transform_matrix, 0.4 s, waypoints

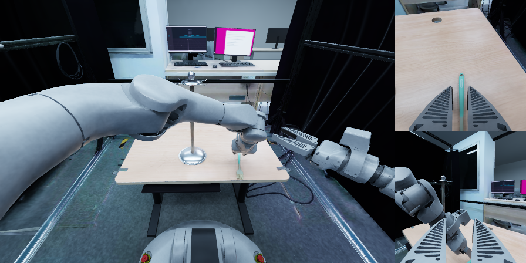R 346 -270 255, 74 67 0, 67 -74 0, 59. L 497 -189 39, 57 -11 -82, -18 -98 0, 33. Base. Camera -121 26 568, 84 0 -54, 0 -100 0
right matrix: 0.004 0.673 0.740 0.346 -0.001 -0.740 0.673 -0.270 1.000 -0.004 -0.002 0.255; gripper: 0.059
left matrix: 0.803 -0.184 0.567 0.497 -0.149 -0.983 -0.107 -0.189 0.577 0.001 -0.816 0.039; gripper: 0.033
base: 0.000 0.000 0.000

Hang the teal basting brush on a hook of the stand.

right matrix: 0.004 0.673 0.740 0.346 0.000 -0.740 0.673 -0.270 1.000 -0.003 -0.003 0.255; gripper: 0.060
left matrix: 0.804 -0.185 0.565 0.498 -0.152 -0.983 -0.107 -0.190 0.575 0.000 -0.818 0.020
